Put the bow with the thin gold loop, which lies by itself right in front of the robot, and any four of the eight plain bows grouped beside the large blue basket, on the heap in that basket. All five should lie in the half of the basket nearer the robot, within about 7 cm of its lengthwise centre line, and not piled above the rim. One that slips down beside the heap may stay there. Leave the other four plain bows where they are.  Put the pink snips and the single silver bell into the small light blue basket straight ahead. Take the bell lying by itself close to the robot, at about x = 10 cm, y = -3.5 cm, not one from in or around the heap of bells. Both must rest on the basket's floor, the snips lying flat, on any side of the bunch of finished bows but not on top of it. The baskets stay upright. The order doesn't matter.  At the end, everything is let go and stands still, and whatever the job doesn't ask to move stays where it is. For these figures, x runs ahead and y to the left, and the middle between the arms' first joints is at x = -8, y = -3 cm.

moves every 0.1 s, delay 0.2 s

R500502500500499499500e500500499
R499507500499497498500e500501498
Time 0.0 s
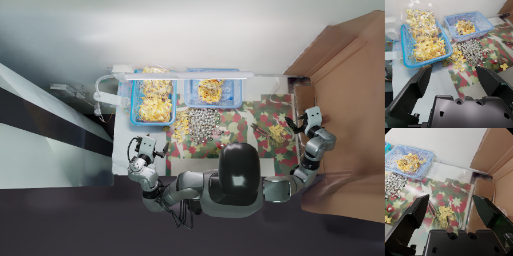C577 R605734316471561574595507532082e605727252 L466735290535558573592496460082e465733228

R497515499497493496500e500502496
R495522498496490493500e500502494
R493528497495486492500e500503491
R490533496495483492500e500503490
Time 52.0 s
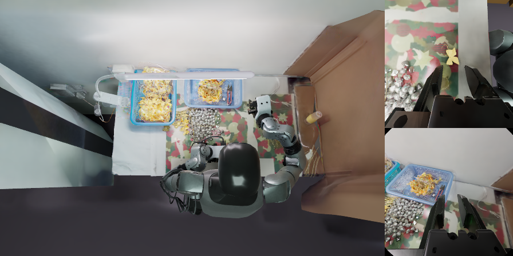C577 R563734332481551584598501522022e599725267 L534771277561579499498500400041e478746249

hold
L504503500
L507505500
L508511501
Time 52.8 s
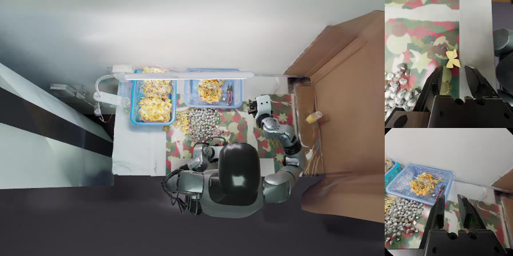C577 R563734332481551584598501522022e599725267 L536775277560580500500501400041e480747247

L503511498
L502508499
L502503500
L500502499498499500494
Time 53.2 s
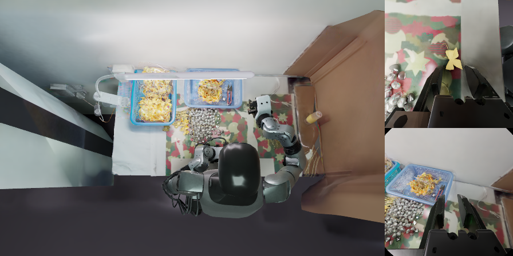C577 R563734332481551584598501522022e599725267 L538778277561579500499501400041e480748246

L500502498498499500494
L499502499499499500488
L499502499499499500488
L499502500500499501488
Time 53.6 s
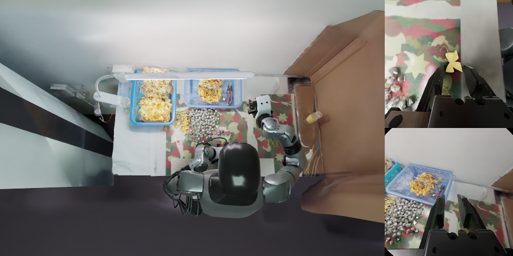C577 R563734332481551584598501522022e599725267 L539778277562578500499500400032e481748246

L499502501500499501488
L499502500499499501494
L499502500499500501494
L499494500499500501494
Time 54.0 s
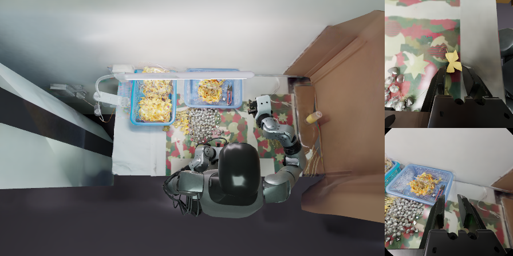C577 R563734332481551584598501522022e599725267 L539778277562578500499500400028e481748246

L499487500500500500504
L491470504501499497500
L486458508501498494500
L475451516501496490500
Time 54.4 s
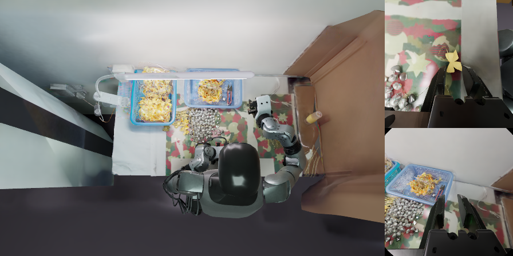C577 R563734332481551584598501522022e599725267 L538776277562579499500499400028e480748247

L469450519501495486500
L467452519501496485500
L468453520503496486500e482490502
L474464515503497489500e483490505
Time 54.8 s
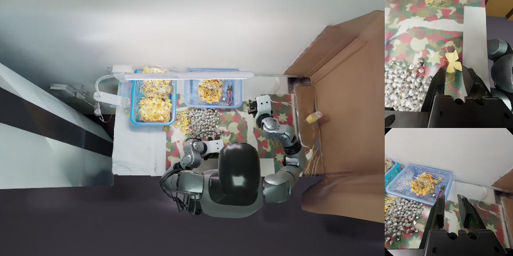C577 R563734332481551584598501522022e599725267 L527758283572570503506499400028e475745250

L482473510502499492500
L492485505501500495500
L496493503
L499497500
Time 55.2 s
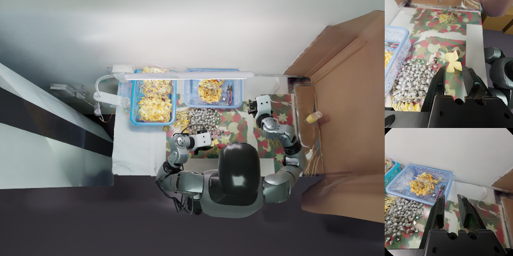C577 R563734332481551584598501522022e599725267 L520749288578562508510500400028e471743250

L499498500
hold
hold
hold
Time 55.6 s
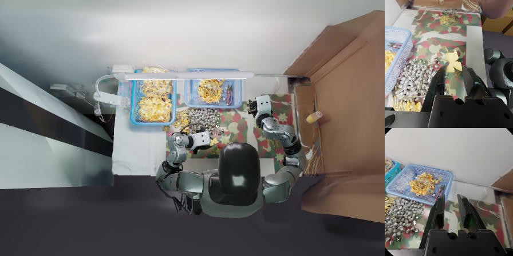C577 R563734332481551584598501522022e599725267 L520748288578562507510499400028e471743251

hold
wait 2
L497501505500497500500e500500500
L489504520500489502500e500500503
L475507540499478504500e500499508
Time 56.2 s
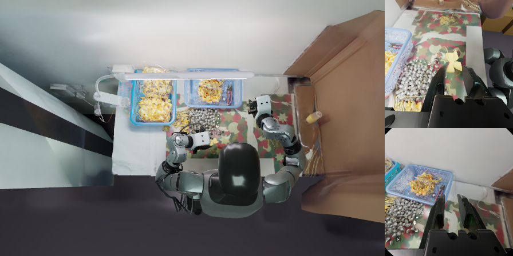C577 R563734332481551584598501522022e599725267 L520748288578562508510500400028e471742251

L457511558498465506500e500498513
L438513568497455507500e500497515
L421513568496448508500e500496517
L409512562495445508500e500494519
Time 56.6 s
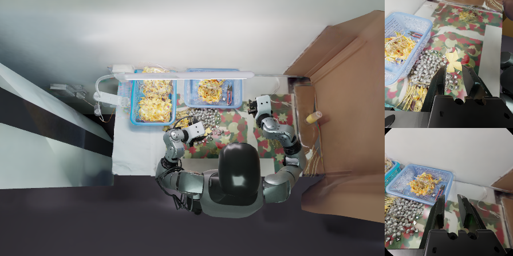C577 R563734332481551584598501522022e599725267 L508750305569566531541500409028e471742255

L402512549494444507500e499493519
L403513533492446505500e499493517
L411513517492450503500e500493516
L424512505492457502500e500494514
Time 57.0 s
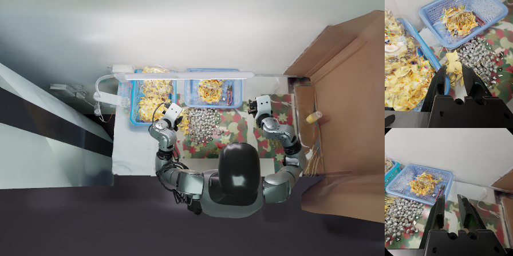C577 R563734332481551584598501522022e599725267 L482754322538572558583500445028e471740261

L442510498493467502500e500495511
L462506496494478501500e500496508
L479502497497488502500e499497504
L490500498499495502500
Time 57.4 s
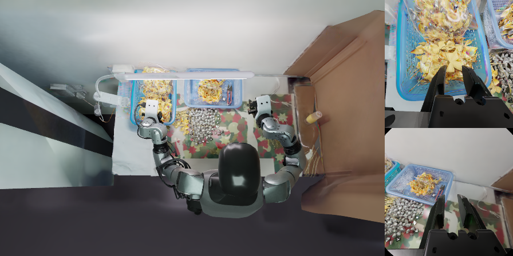C577 R563734332481551584598501522022e599725267 L457758325507578562600498491028e471738265

L495499499
L497499500
L498498500
L498498500
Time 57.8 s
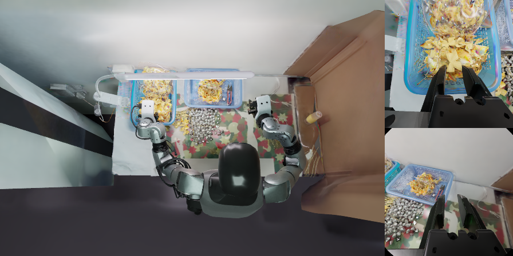C577 R563734332481551584598501522022e599725267 L455758324504579561600499495028e471738266

hold
hold
hold
hold
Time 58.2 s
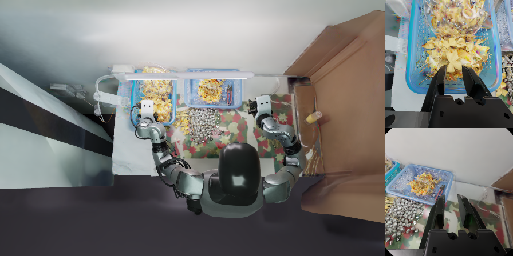C577 R563734332481551584598501522022e599725267 L455758324503579561600500495028e471738266

L500503500
L500506500
L500511500
L500516500
L500513500
L500509500
L500508500
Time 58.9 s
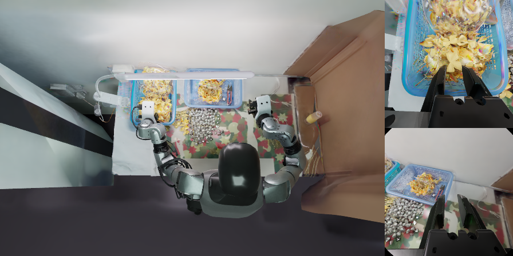C577 R563734332481551584598501522022e599725267 L455761324503579561600500495028e473739265

L501507500
L501504500
L501502499500500499514
L501502499500500499512
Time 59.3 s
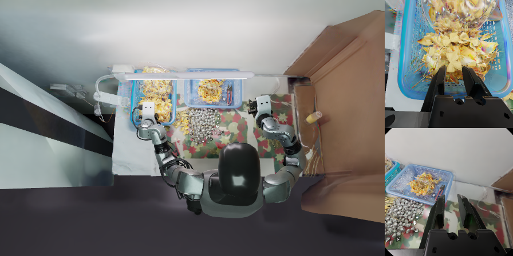C577 R563734332481551584598501522022e599725267 L454763325502579561600501495028e474740265

L501502500500500499507
L502502500
hold
hold
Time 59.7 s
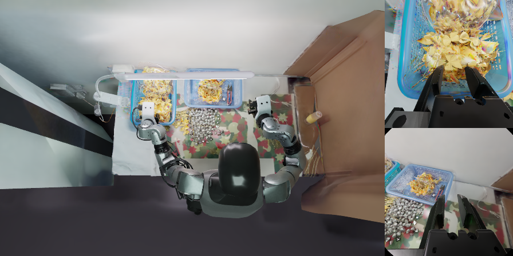C577 R563734332481551584598501522022e599725267 L454764324503579561600500496039e474741265

L500491498504500500500
L501482496509500500500
L502472487516500499510
L504467479521500498510
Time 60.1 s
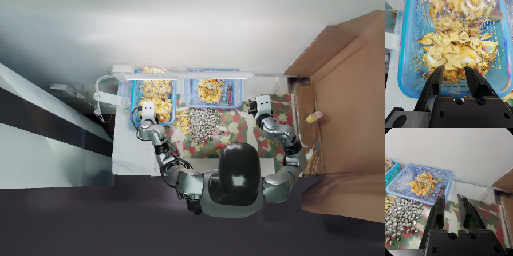C577 R563734332481551584598501522022e599725267 L454762324502576564600501496039e475742262

L504462474524500499506
L503459474526500500500
L502464477522500501500
L501471480518500501500
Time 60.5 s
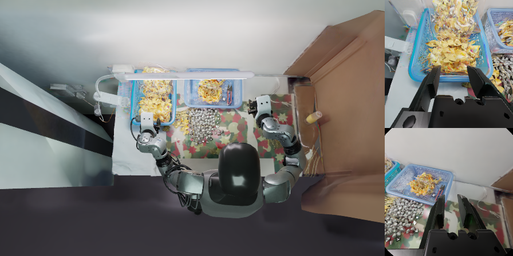C577 R563734332481551584598501522022e599725267 L456751315504558582600499496049e478746254

L501482488510500501500
L501492494505500501500
L501498499
Le497499495
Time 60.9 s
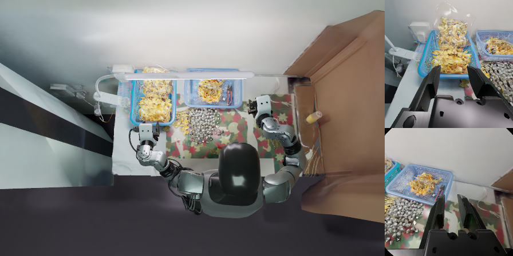C577 R563734332481551584598501522022e599725267 L456744310503544590600500497049e482748250

Le496499495
L502501499
hold
hold
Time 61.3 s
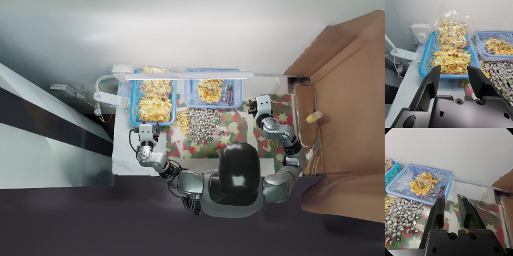C577 R563734332481551584598501522022e599725267 L456744310503544590600500496049e481748249

hold
hold
hold
hold
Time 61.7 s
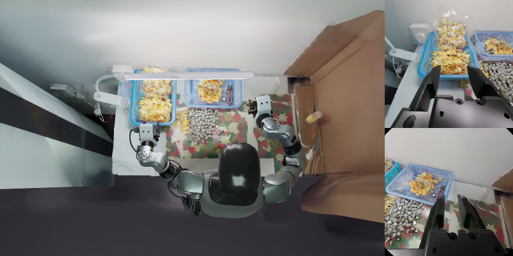C577 R563734332481551584598501522022e599725267 L457744310504544590600500496049e481748249

hold
L499501500e499499500
L500502501e499500498
L500504501499500502500e498500496
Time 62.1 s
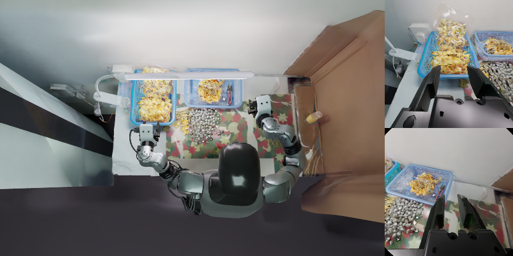C577 R563734332481551584598501522022e599725267 L457744310504544590600500496049e481748248

L501505502498500503500e498500493
L502507502498500504500e498499491
L504508502499500504500e499500488
L506509502499500504500e500500486
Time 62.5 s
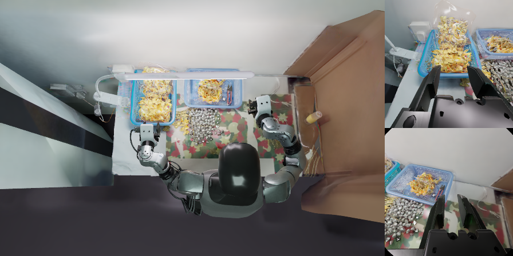C577 R563734332481551584598501522022e599725267 L457746310502546589600503497049e481748246

L508510502499499503500e500499485
L509511501499499503500e500498484
L510512500499498502500e501498482
L511512499499498501500e501497482
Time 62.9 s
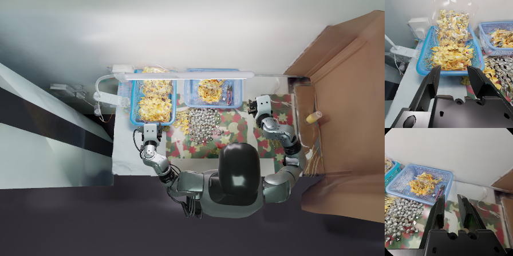C577 R563734332481551584598501522022e599725267 L458750310498549587600508498049e480747240

L513513497499497500500e501496481
L514513495499496499500e501496481
L515513494499496497500e502495481
L514513491498495496500e502494482
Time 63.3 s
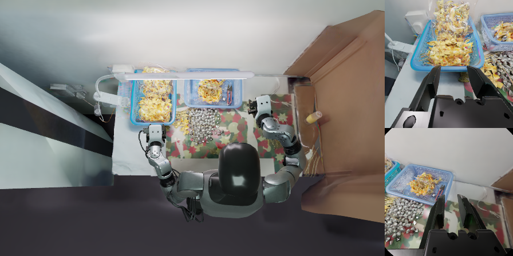C577 R563734332481551584598501522022e599725267 L462755309494551586600510502049e480746234

L514514489497494496500e502494483
L513513487496493496500e502494484
L512513486496493495500e502494485
L511512486496493495500e502493486
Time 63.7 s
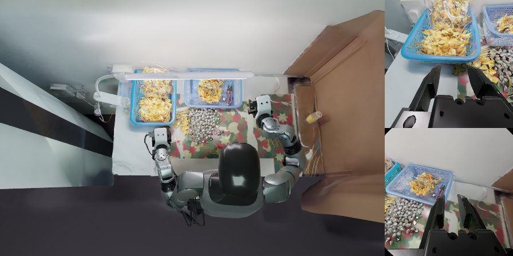C577 R563734332481551584598501522022e599725267 L466760305490555583600507507049e481744228

L510511486495493495500e502494487
L509509487496494496500e502495490
L507507488496495496500e502495491
L504506490497496497500e502496492
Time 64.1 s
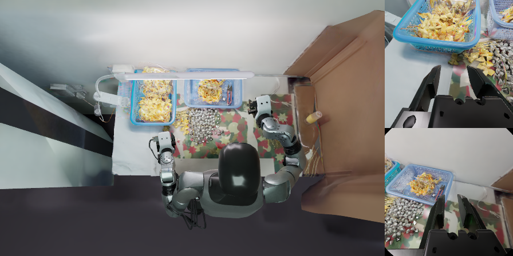C577 R563734332481551584598501522022e599725267 L470765300487561578599502516049e481742223

L503503494498497498500e501497495
L501501496e501498497
hold
hold
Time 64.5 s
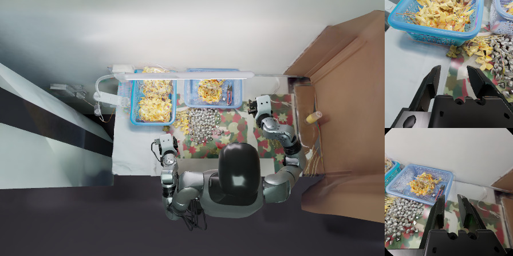C577 R563734332481551584598501522022e599725267 L471767297486564575598500519049e481741221

L498500499
L498500499
L498500499
L498500499
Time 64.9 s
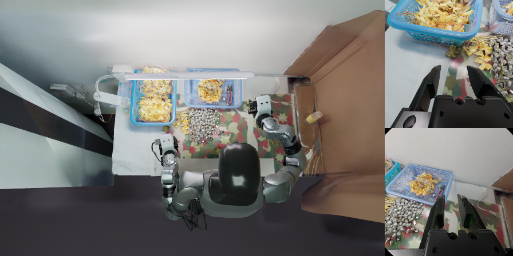C577 R563734332481551584598501522022e599725267 L472766297486564575598500519049e481741221

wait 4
L500502503
L499504506
L498508510
L497509513
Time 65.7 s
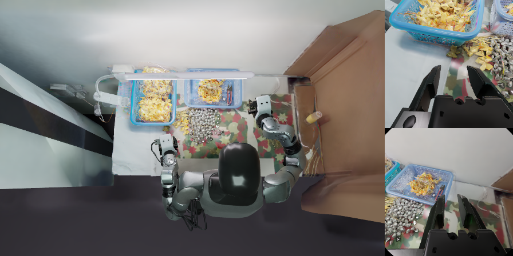C577 R563734332481551584598501522022e599725267 L471767298486564575598499519049e481741222

L496509515500499501500
L497506510
L497507509e493500506
L496507511e492500508
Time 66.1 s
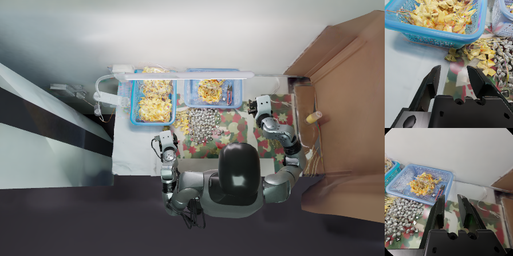C577 R563734332481551584598501522022e599725267 L471769302486564575598498520049e480743225

L497508515
L500506512
L498508510501499501500
L497510509
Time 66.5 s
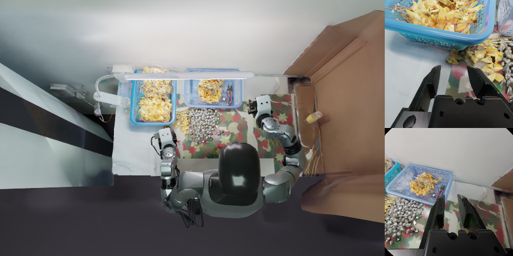C577 R563734332481551584598501522022e599725267 L470773305485565574598499521049e479743228

L496512511
L498512508
L499511506
L499506504
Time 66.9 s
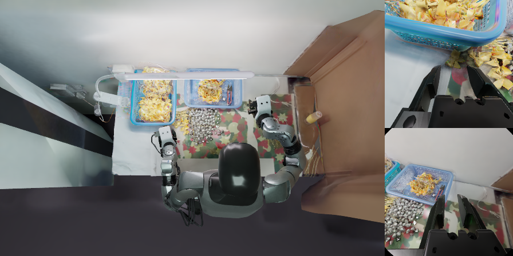C577 R563734332481551584598501522022e599725267 L469777308484565574598499522049e479744230

L500502503
L500502500499500501494
L500502500499500501494
L500502500499501501488
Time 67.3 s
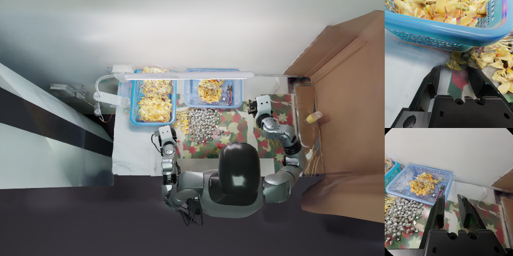C577 R563734332481551584598501522022e599725267 L469778309484564575598499522047e479745230

L499502499499500501488
L499502499499500501488
L499501500499500501488
L499501500499500500488
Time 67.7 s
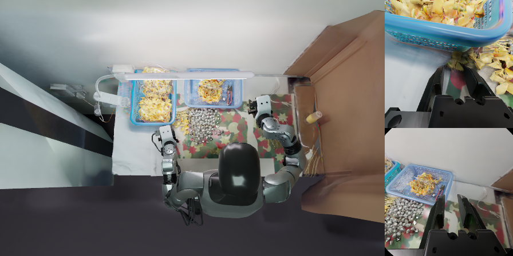C577 R563734332481551584598501522022e599725267 L469778309484564575598499521031e479745231

L499501499499500500488
L499500499500500500488
L499500499500500500490
L500500499500500500492
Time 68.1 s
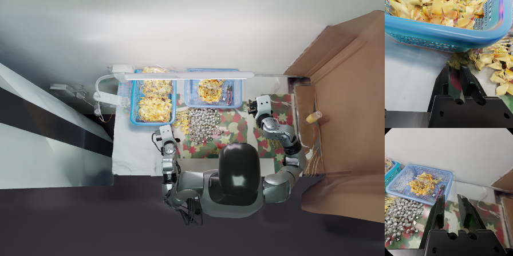C577 R563734332481551584598501522022e599725267 L469778310484564575598500521014e479745231

L500500499500500500494
L500500499500500500495
L500500500500500500495
L501492497500500500504
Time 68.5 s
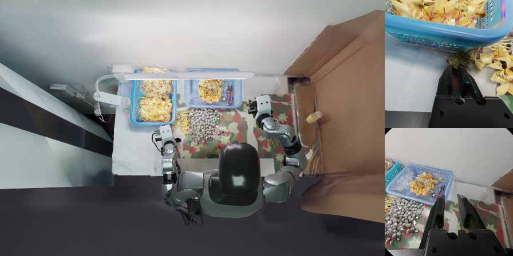C577 R563734332481551584598501522022e599725267 L469778309484564575598500521010e479744230

L501484495
L506473479505502500500
L511465467511504500500
L507450476515505501500
L501433498519505502500
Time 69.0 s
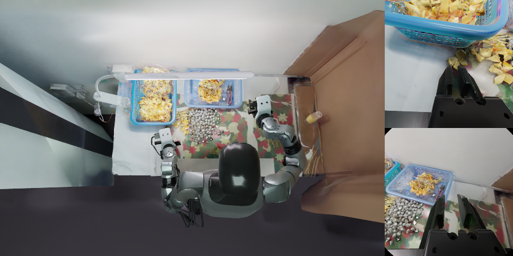C577 R563734332481551584598501522022e599725267 L469775302483565574598502521010e479742226

L486433515518506502500
L476443518514505501500e470486507
L475458518511504500500e471487509
L480469513509502498500
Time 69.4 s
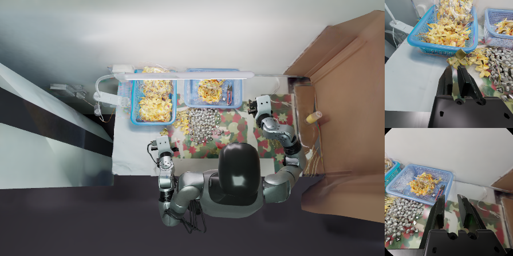C577 R563734332481551584598501522022e599725267 L465754300486550585599503515010e476735217

L489482507506500498500
L495490504504500499500
L499494503503500499500
L499495503
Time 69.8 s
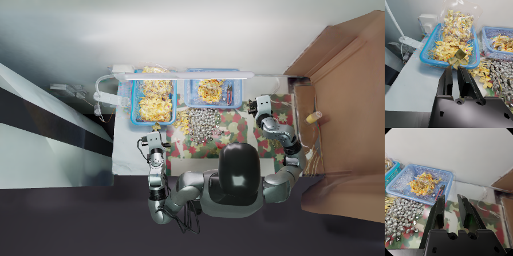C577 R563734332481551584598501522022e599725267 L460747303488546588599501513010e470732219

L499495503
L500494503
L500496502
L500497501
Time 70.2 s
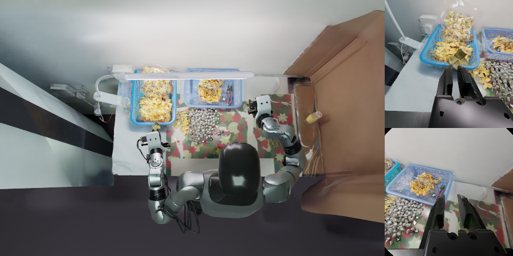C577 R563734332481551584598501522022e599725267 L460747303488544589599500513009e470732219

hold
hold
hold
hold
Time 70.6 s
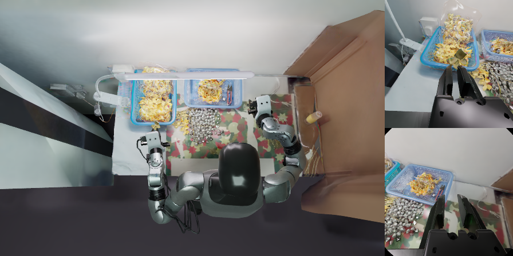C577 R563734332481551584598501522022e599725267 L460746303488544589599500513009e470732219

L499501502e499501502
L495505507499502501500e497504508
L488510514498503502500e495508516
L481518519496505504504e493511524
L476524521493505504504e492511530
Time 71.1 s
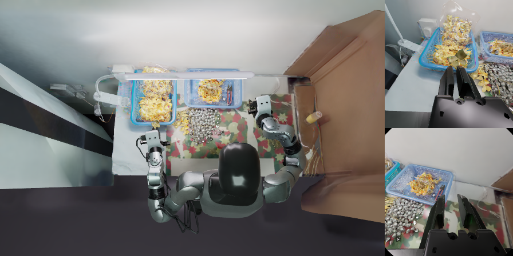C577 R563734332481551584598501522022e599725267 L459746306491542590599500510004e469734223

L473528522490506504500e491510536
L473530522487506503500e491507539
L473530519485505501500e492504541
L475528515484504500500e493500539
